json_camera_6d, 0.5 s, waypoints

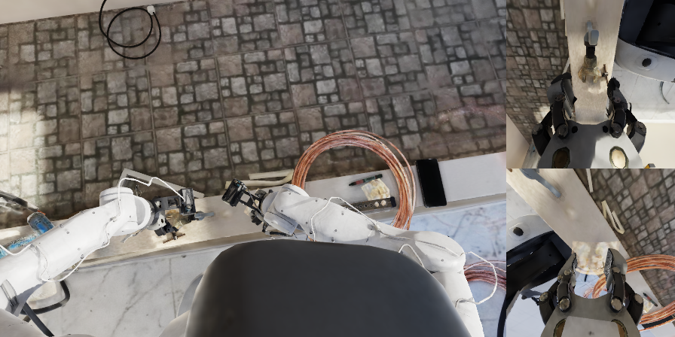R 12 113 1095, -29 7 95, 49 -85 21, 52. L -236 142 1072, 30 17 94, 21 95 -24, 60. Camera 1194, 0 -24 -97
{"right": {"position": [0.012, 0.113, 1.095], "rotation": [-0.823, -0.527, -0.211, 0.487, -0.847, 0.213], "gripper": 0.052}, "left": {"position": [-0.236, 0.142, 1.072], "rotation": [0.933, -0.264, -0.244, 0.206, 0.949, -0.239], "gripper": 0.060}}

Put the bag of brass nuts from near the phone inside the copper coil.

{"right": {"position": [0.124, 0.075, 1.034], "rotation": [-0.543, -0.827, -0.148, 0.816, -0.561, 0.142], "gripper": 0.012}, "left": {"position": [-0.231, 0.140, 1.072], "rotation": [0.932, -0.267, -0.247, 0.209, 0.948, -0.239], "gripper": 0.061}}
